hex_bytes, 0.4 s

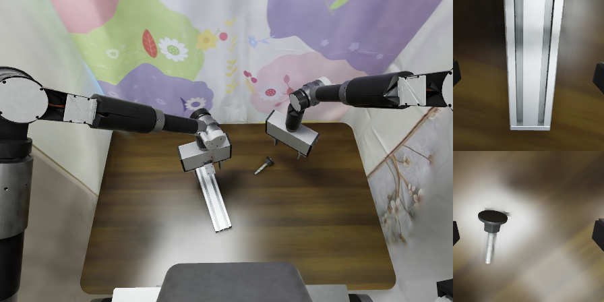R 209 766 427, 13 99 10, 79 -4 -61, 82. L -64 791 361, 0 100 -1, -95 -1 -32, 82. Camera 904, 0 88 48, 100 0 0

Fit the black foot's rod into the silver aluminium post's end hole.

73E6829C986352D991000800800800800800800000
